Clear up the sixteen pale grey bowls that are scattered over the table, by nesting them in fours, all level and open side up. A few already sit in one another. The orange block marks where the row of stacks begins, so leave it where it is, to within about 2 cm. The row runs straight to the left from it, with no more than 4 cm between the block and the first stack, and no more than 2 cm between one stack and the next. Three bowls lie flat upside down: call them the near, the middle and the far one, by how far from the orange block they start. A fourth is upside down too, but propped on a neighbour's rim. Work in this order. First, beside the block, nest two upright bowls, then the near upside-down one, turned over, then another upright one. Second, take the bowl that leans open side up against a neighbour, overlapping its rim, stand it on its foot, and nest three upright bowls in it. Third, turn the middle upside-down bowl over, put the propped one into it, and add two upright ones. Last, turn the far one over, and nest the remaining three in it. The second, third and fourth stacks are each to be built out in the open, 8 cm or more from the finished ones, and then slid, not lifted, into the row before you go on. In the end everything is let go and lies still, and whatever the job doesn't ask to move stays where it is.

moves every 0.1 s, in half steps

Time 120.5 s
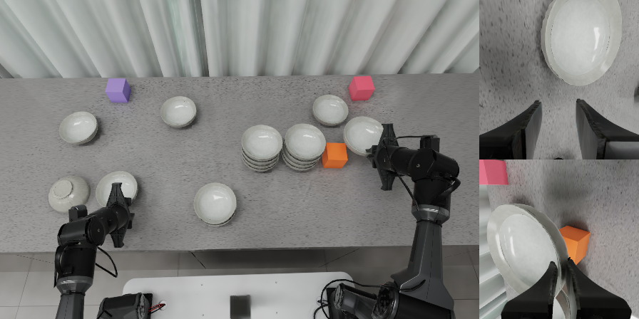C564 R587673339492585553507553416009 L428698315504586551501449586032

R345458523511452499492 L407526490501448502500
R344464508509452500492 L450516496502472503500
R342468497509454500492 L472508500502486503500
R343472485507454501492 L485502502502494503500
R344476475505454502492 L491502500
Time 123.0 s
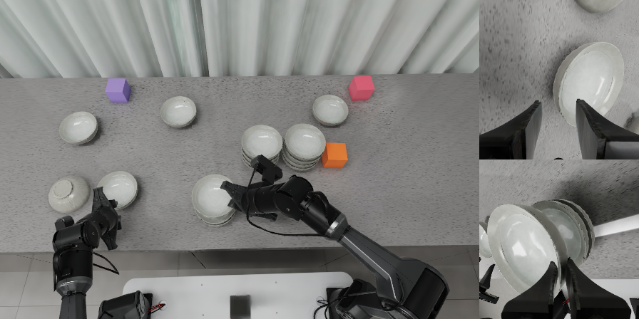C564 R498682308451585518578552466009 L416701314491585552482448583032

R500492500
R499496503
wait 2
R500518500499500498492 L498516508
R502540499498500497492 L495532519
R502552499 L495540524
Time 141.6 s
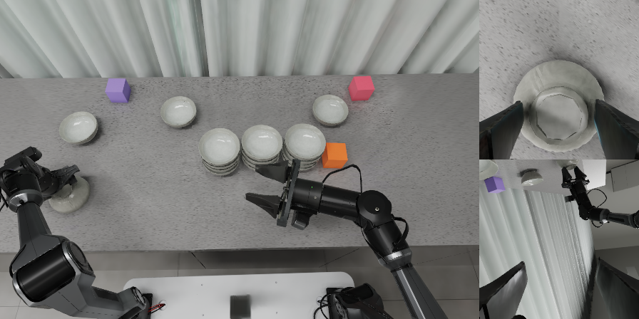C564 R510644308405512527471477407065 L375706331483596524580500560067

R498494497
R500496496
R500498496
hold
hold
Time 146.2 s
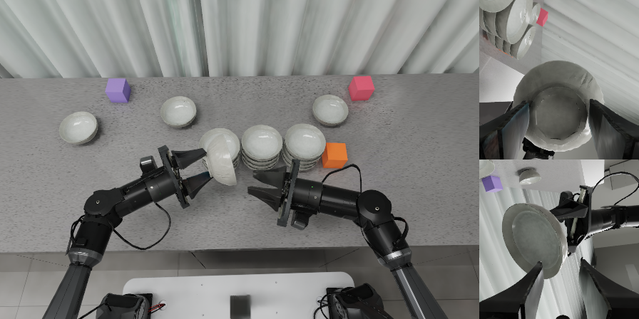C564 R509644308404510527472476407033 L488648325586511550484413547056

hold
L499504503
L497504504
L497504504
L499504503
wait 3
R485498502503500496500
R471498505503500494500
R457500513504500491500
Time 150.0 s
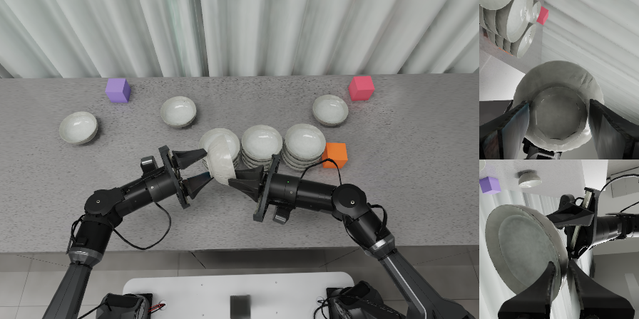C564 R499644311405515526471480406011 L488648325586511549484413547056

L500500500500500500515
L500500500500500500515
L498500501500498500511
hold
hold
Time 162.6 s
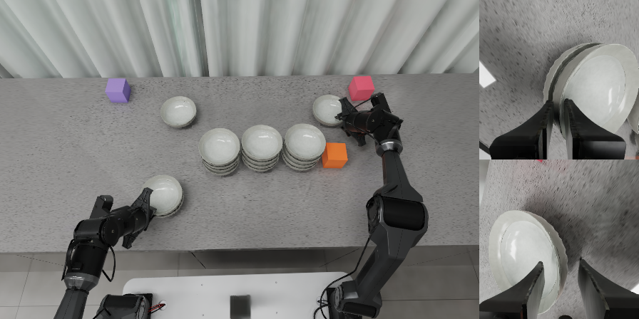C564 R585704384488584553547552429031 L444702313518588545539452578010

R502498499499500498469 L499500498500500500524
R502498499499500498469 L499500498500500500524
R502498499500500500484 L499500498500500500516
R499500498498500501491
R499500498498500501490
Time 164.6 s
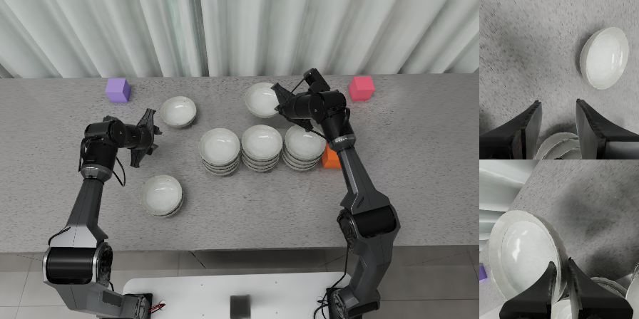C564 R531677377470582550567555450010 L445688363519586547533449580032

R360454448518478508490 L519522627515496494500
R363460440517476509490 L521510594513496495500
R364464434517476509490 L517496566513498495500
R369468427514476508491 L514472533514498497500
R372470420514476508491 L511454515514500497500
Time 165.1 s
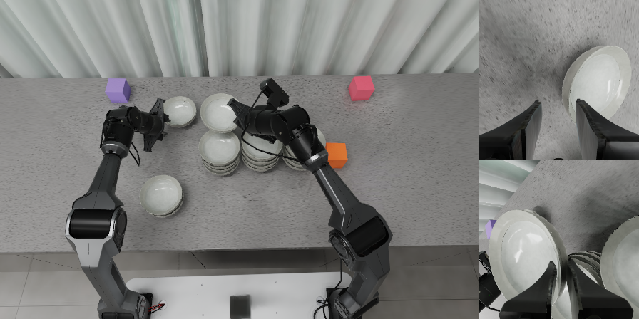C564 R499670360456576548573562470010 L446702381519586547530449581032

R377474413511476508491 L510444506514500497500
R380478409508474507491 L508442502514500497500
R387486401505474504491 L509446500512500498500
R391492396503474501491 L509446500512500498500
R400508391497474495491 L507450501512500498500
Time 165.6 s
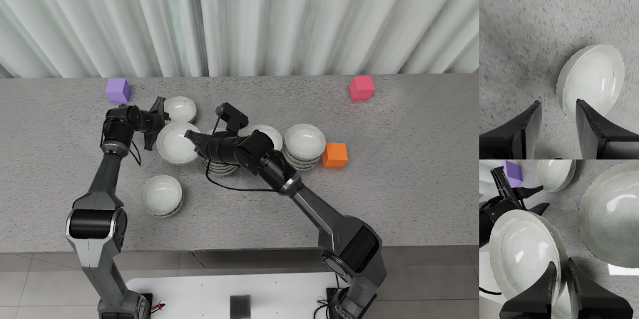C564 R475668337446575538576563485010 L447699382519585549530447579032

R407524387493474488491 L504460500511500499500
R424556405490480483491 L502476499506500499500
R441582423489484481491 L502490499
R463582459495490487491
R482576485501496493491
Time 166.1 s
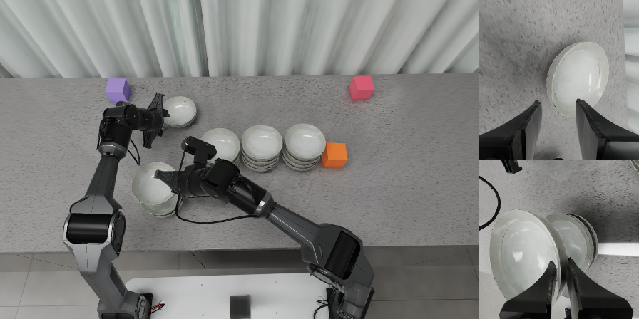C564 R462679318449583524584554492010 L448694382520583552530444577032

R490550503
R492522509
R495502512506500503491
R496498509
R496498509
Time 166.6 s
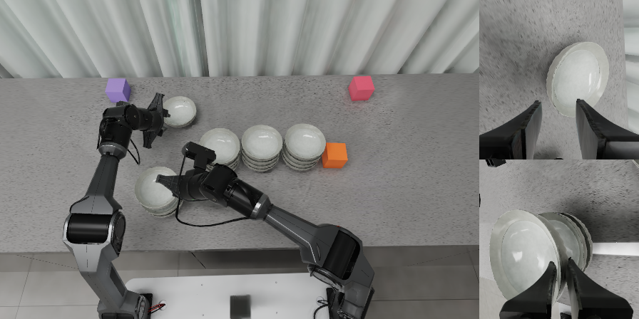C564 R462684318450583524584553491010 L448694382520583552530444577032

R497498506
R497498506
R498500505
hold
hold
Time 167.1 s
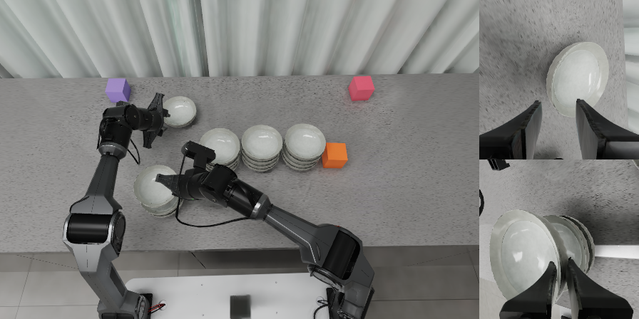C564 R461683319449582525584554492010 L448694382520583553530444577032

hold
hold
R501520497501500497491 L503518505497500499500
R501540497503500494491 L504536511
R498546497 L508556518493500499500
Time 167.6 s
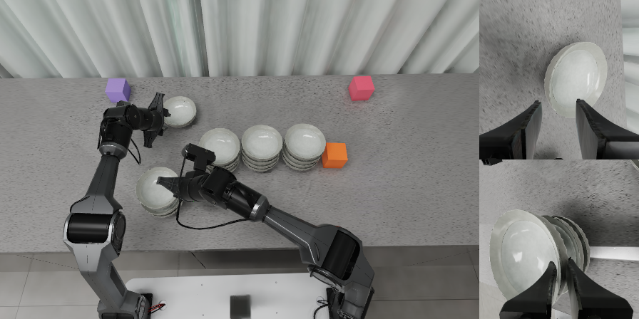C564 R462688319451583526585552494010 L448695383520582553529443577032

R498542497 L510574522490500499500
R497524499 L510572522488502500500
R497512499 L508556523493502499500
L504532516
L503516510
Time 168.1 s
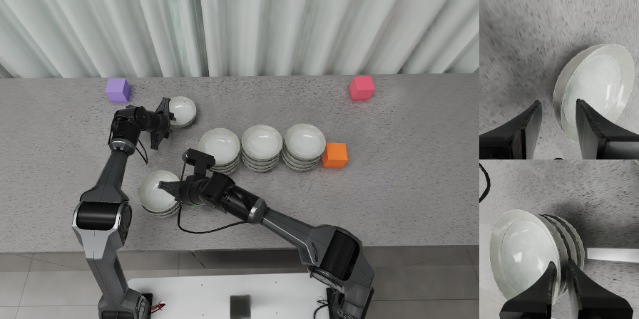C564 R462692319452583527586552494010 L450706386521585549528447580032

L502508503
L501506502
L501506502
L501508502
L501506502
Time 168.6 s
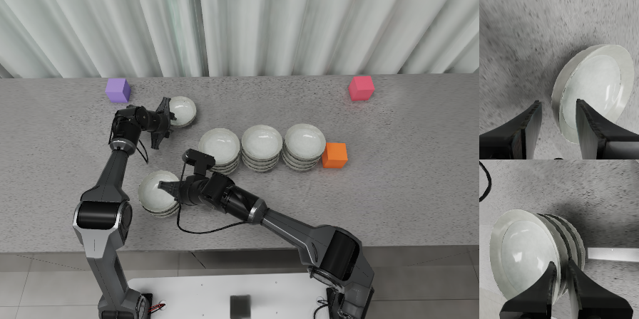C564 R461692318452583527585552493010 L450707387521585549528447580032

L500506500
hold
hold
hold
R500500500500500500523 L500502500498500501468
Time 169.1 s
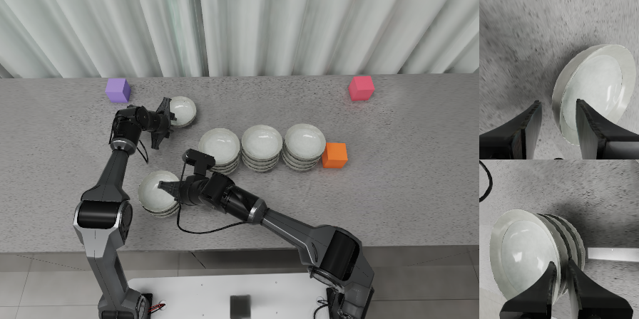C564 R461692318452583527585552493013 L450707387521585549529447580025

R500500500500500500523 L500500500498500501468
R500500500500500500515 L499500498500500500484
L498500497498500501491
L498500497498500501491
L500500496498500501491
hold
R516478491 L501476493500498500491
R530454483502498499500 L501454490503498501491
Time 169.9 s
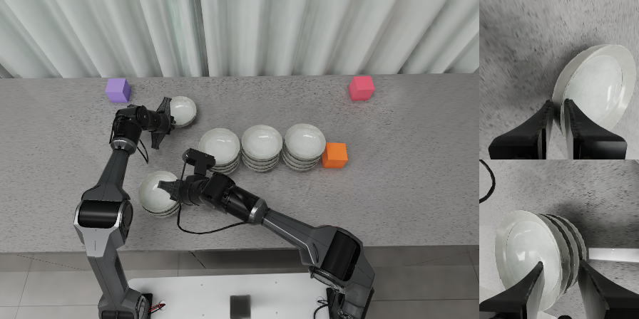C564 R462690318451583527585553494031 L450707387520585548529448580011

R561422461515482498500 L503426457500498500491
R587404442529466498500 L505402428
R605412429544452496500 L508388399504496500491
R611430424550448495500 L507392381503494501491
R586470440544456496500 L504410369500492500491
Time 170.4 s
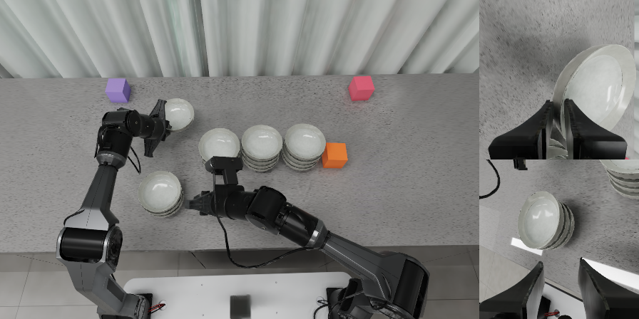C564 R482670305442575532582551527031 L451688369519586548528448581011

R557502459535466496500 L498424361500492500491
R521518481519480496500 L493446357500492500491
R502522495507490496500 L489460355500492500491
R489518501 L484482353498490501491
R486516503 L479500353498490501491
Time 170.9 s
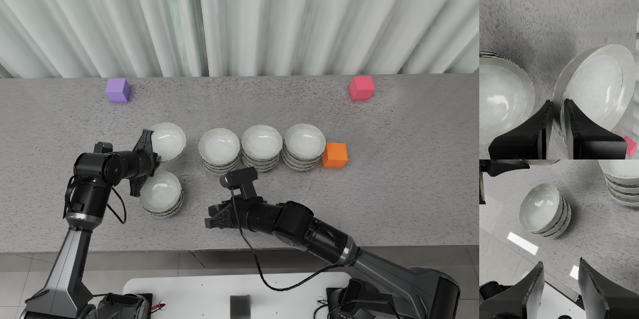C564 R489669301439572535578546542031 L450674335517585550524447581011

R486518503 L475524362498488501491
R486518503 L475538374496488500491
R488518502 L479548413494490501491
R489516501 L484550447495494503491
R494512501 L491540484495496503491
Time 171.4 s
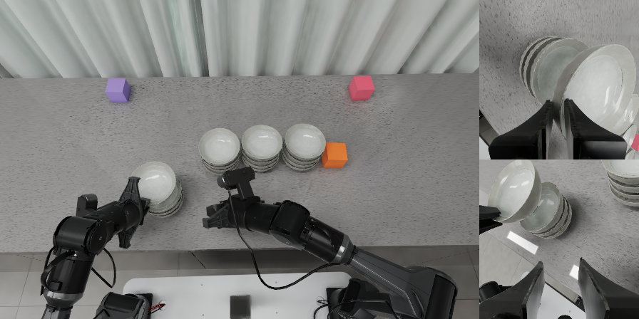C564 R488671301439572534578546542031 L446678310515584552520446582011

R497506499 L495528507495496503491
L497518520
L499518523
L499518523
L499518523
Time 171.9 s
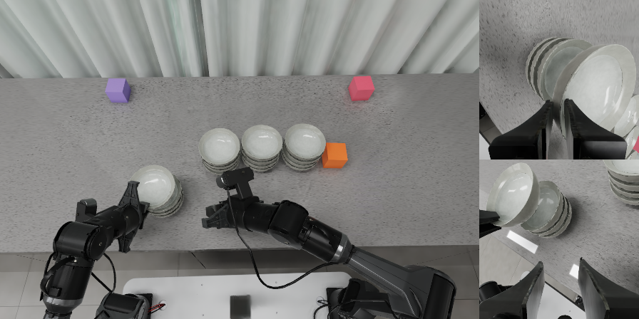C564 R488671301440572534578546542031 L445679309515584552519446582011

L498516522
L500512516
L500508509
L500502504
hold
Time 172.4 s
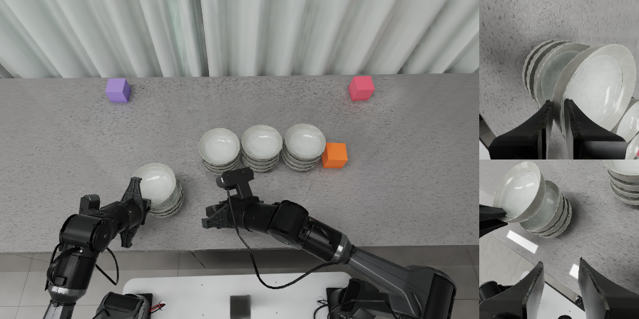C564 R488671301440572534578546542031 L445681312514585550519448583011

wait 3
L500520500
L503540501
L502548499
L500542500
L500522500
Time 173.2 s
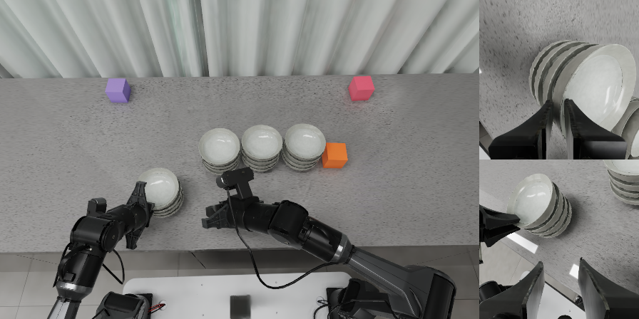C564 R488671301440572534578546542031 L446689312513586549519449584011

L499506498
hold
L499500494
L499500494
L499500494
L500500496
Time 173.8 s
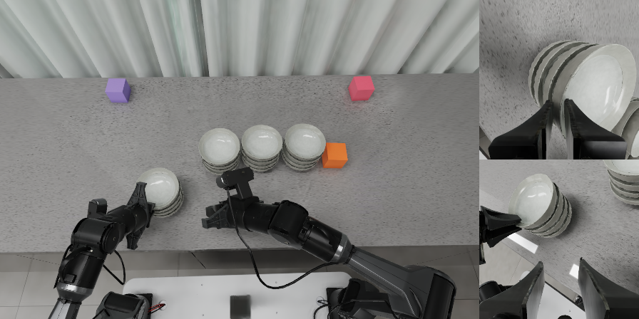C564 R488671301440572534578546542031 L446690312514585550519448583011

hold
hold
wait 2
L500498500500500500540
L500498500500500500540
L500500500498500501540
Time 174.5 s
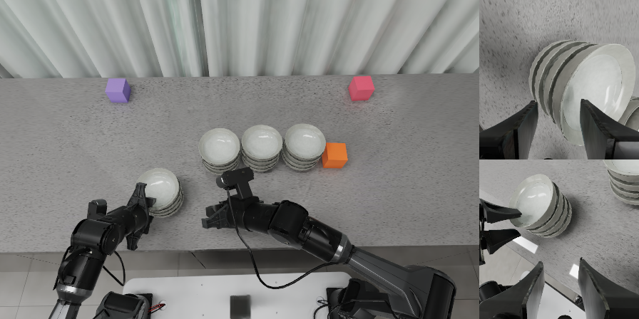C564 R488671301440572534578546542031 L446689312514585551519448583047

L500500500498500501526
L498500501498500501512
hold
hold
hold
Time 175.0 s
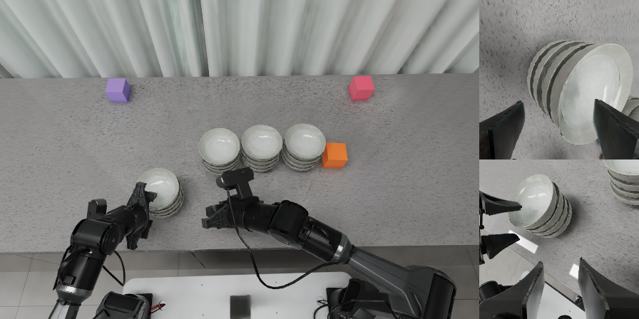C564 R488671301440572534578546542031 L446689312514585551519447583065

L499504498
L498488488
L494470478
L482482444504512511500
L472498413508524523500
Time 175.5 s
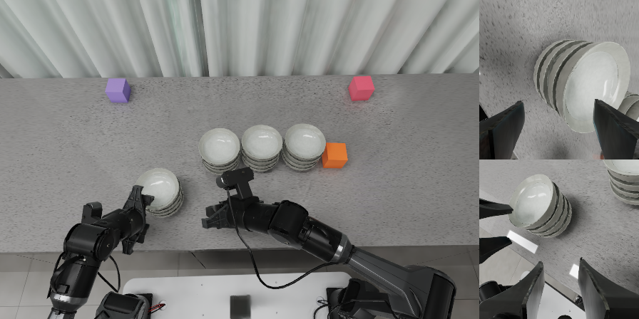C564 R488671301440572534578546542031 L445686309513585551520448583065

L469532408518550545500
L471556415524570562500
L478564448529586571500
L481560479531592575500
L499556510530590582500
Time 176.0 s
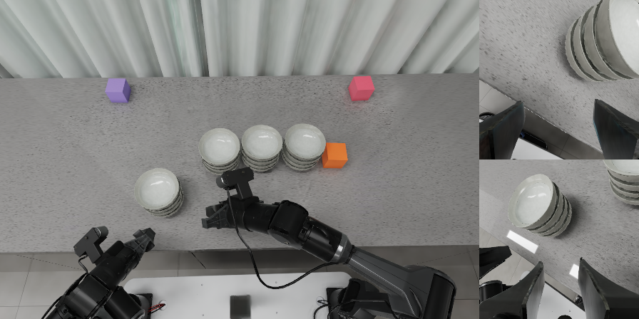C564 R488671301440572534578546542031 L443695292511579560579456544065

L514552529530590586500
L521540554528572578500
L526534570523554574500
L528522574518538552500
L521516571514526533500
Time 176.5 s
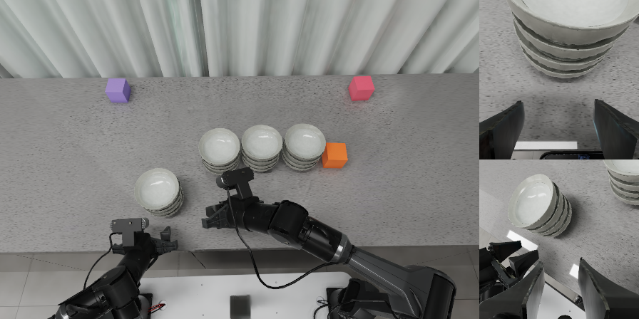C564 R488671301440572534578546542031 L450703301506575566600491501065

L507508549509516520500
L499506526506510515500
L495504512505506513500
L492504507503504510500
L492504507503504510500
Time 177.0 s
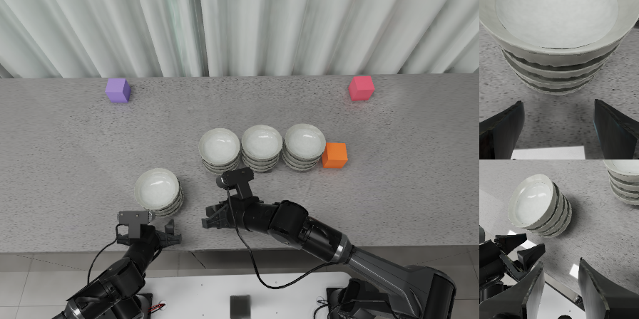C564 R488671301440572534578546542031 L451704304506573568600495497065

L492504507501504511500
L494504506502502508500
L496502505501502506500
hold
hold
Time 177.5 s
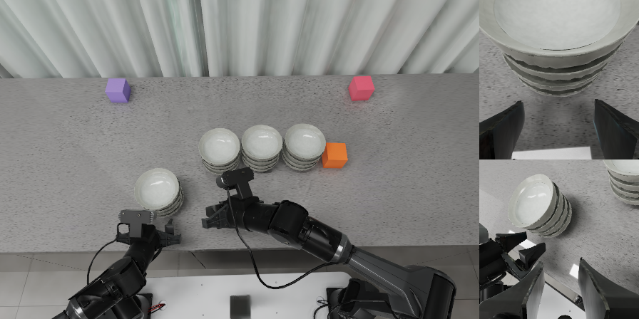C564 R488671301440572534578546542031 L450704305504573568600499495065

hold
hold
L499502507
L502504515
L503506521501500497500
L506506522
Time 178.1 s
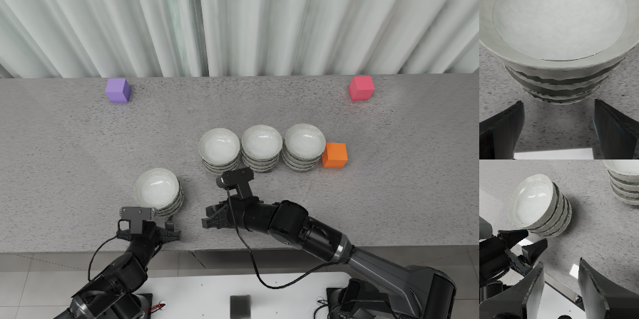C564 R488671301440572534578546542031 L449705308503572569600500496065

L511504528
L516502532
L520498544501500493500
L524494555501500493500
L528492562502500492500
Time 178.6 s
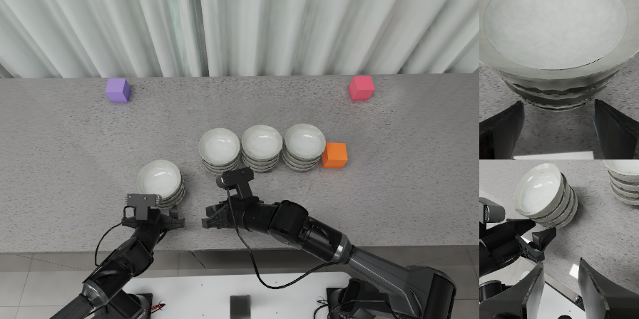C564 R488671301440572534578546542031 L451706316503572569600501495066

L532490565502500492500
L532488565503500489500
L531480567506500490500
L533472571508500489500
L533470571508500489500
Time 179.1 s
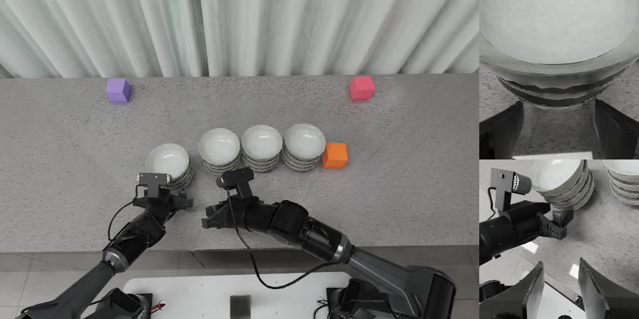C564 R488671301440572534578546542031 L455708329502574567600501496066

L532468569508500491500
L532466565509500488500
L527466552509500488500
L523464540509500488500
L518464524509500488500
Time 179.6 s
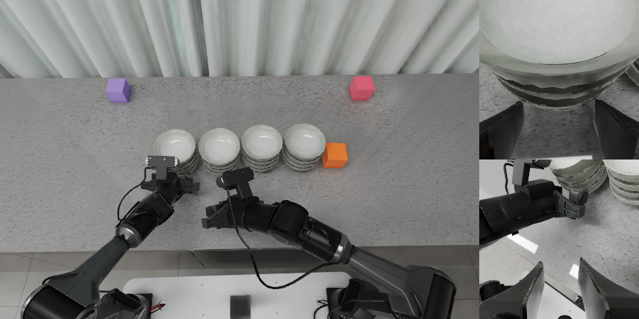C564 R488671301440572534578546542031 L459708341502574568600501495066

L515464514509498488500
L509472492507500492500
L506478474503500494500
L504478475503498494500
L505474481505498493500
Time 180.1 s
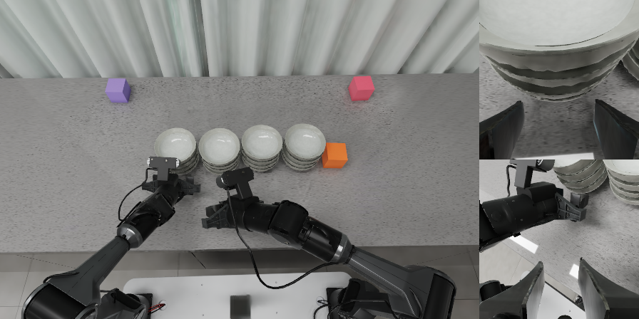C564 R488671301440572534578546542031 L460709340502575566600502494066

L503470489507496492500
L502468492507496492500
L503468494507496492500
L503468494507496492500
L503476494505498493500
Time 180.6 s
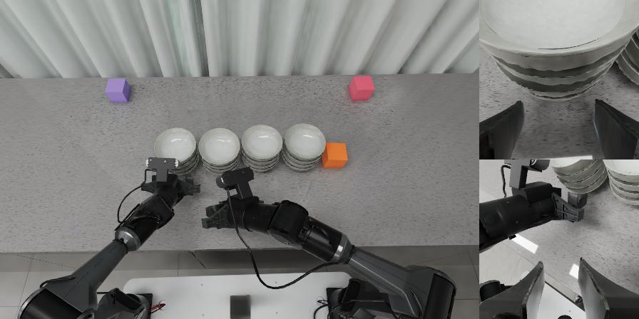C564 R488671301440572534578546542031 L460707339503573568600501495066

L503486496503498494500
L502492499
hold
hold
hold
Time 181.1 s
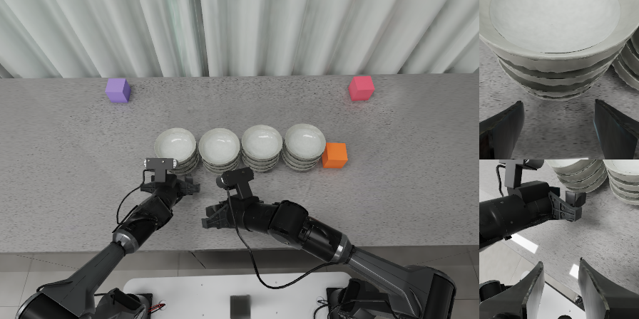C564 R488671301440572534578546542031 L460705339504572569600499496066

hold
L497486490500498500500
L493474479499496498500
L476448461491482484500
L461426451483472470500
L474418437476472458500
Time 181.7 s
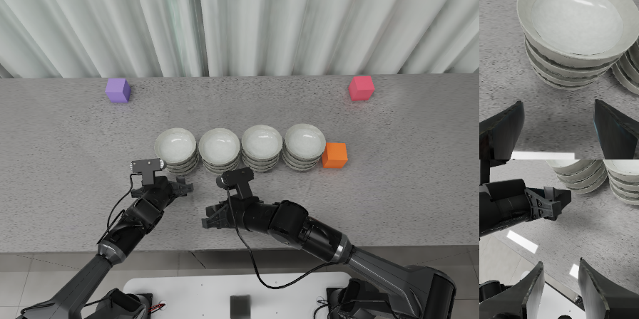C564 R488671301440572534578546542031 L456695332504575566599487508066

L491420427472480449500
L511444439478492457500
L522466453485500465500
L519486478494502481500
L512494498497502490500
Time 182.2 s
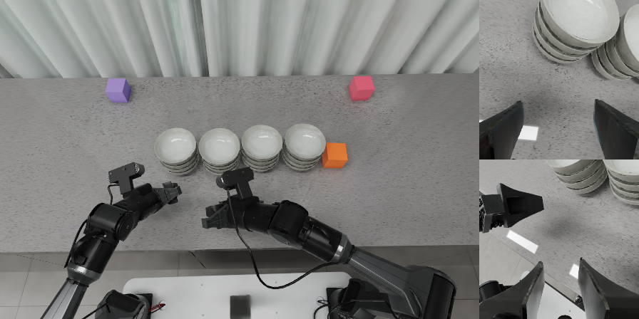C564 R488671301440572534578546542031 L457685321519580556592466518066

L508496507
L506498510
L506498510
L506498510
L506500510
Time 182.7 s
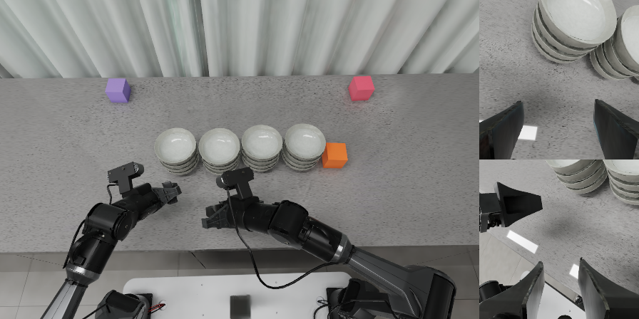C564 R488671301440572534578546542031 L457684320520580556592465517066

L505502509
L504502507
L503500505
L502500503
hold
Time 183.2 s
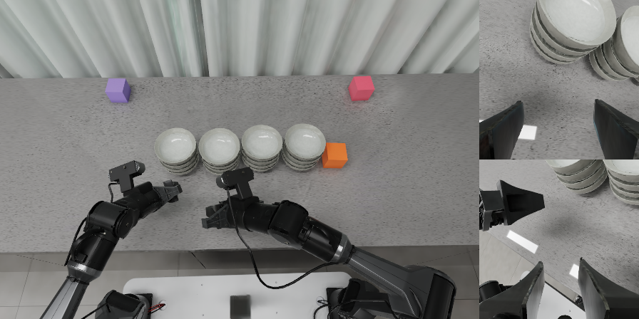C564 R488671301440572534578546542031 L458685321520580556592465517066

hold
hold
hold
hold
hold
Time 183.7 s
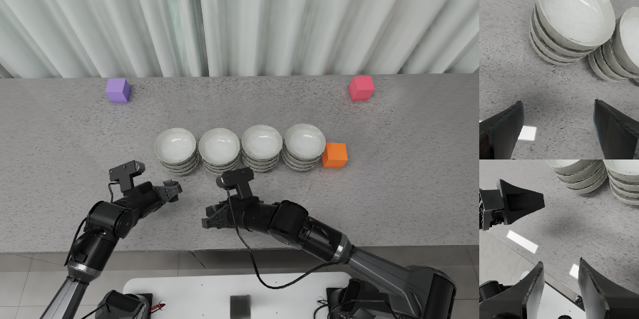C564 R488671301440572534578546542031 L458685321520580557592465517066

hold
hold
hold
hold
hold
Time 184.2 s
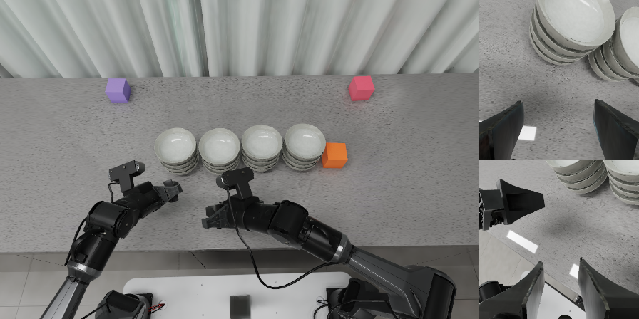C564 R488671301440572534578546542031 L458685321520580556592465517066

hold
hold
hold
hold
hold
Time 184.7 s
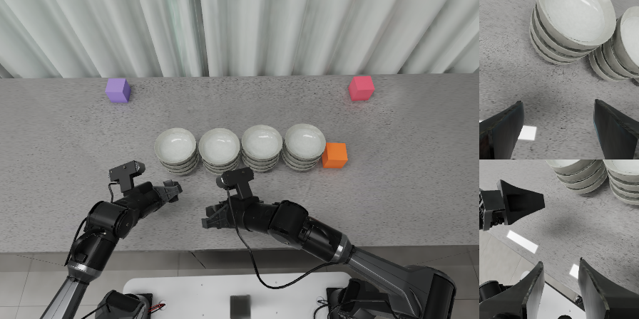C564 R488671301440572534578546542031 L458685321520580556592465517066

done
